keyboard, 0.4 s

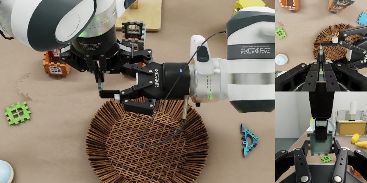R -65 680 420, -100 0 -1, -1 0 100, 54. L -73 655 420, 1 100 0, 100 -1 1, 6. Camera 867, 0 86 51, 100 0 0

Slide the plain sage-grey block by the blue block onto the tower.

R> z18 L> f1 x6
